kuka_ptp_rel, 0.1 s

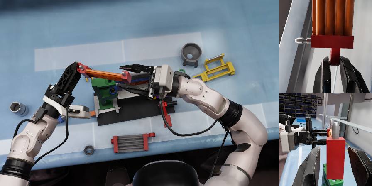R joints -65 -49 38 -10 75 12 20, 306 55 337, 26 96 14, 96 -27 7, 37. L joints -39 99 -42 -10 -9 -25 20, 348 170 315, 82 -55 14, 3 -20 -98, 13. Camera 86 37 952, 28 -3 -96, -10 -100 0

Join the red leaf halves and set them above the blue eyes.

R: PTP_REL {A1 0.05, A2 -0.04, A3 0.00, A4 0.02, A5 -0.08, A6 -0.03, A7 0.07}
R: GRIP(31.7)
L: GRIP(0.0)
